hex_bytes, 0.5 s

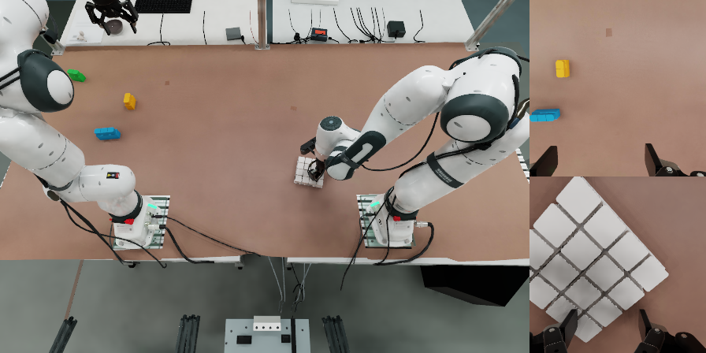R 251 1077 459, 10 99 -11, 83 -2 56, 69. L -513 664 839, 1 99 -10, 100 0 8, 89. Camera 1109, 0 92 39, 100 1 0

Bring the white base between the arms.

7A87FF6488117F48073A6800800800800800800004
